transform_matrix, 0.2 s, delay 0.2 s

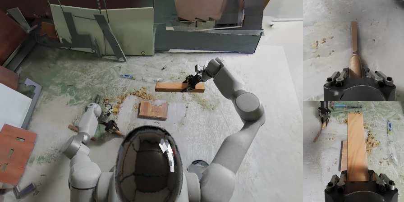R 617 -181 354, 0 50 -87, 100 0 0, 44. L 395 254 18, -21 -43 -88, -90 43 1, 32. Camera -11 1 1506, 42 1 -91, 5 -100 2
right matrix: 0.003 1.000 -0.004 0.617 0.865 -0.001 0.501 -0.181 0.501 -0.005 -0.865 0.354; gripper: 0.044
left matrix: -0.375 -0.903 -0.209 0.395 -0.796 0.429 -0.427 0.254 0.476 0.006 -0.880 0.018; gripper: 0.032

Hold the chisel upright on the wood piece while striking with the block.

right gripper: 0.000
left matrix: -0.380 -0.902 -0.206 0.400 -0.794 0.432 -0.428 0.246 0.475 0.001 -0.880 0.048; gripper: 0.000
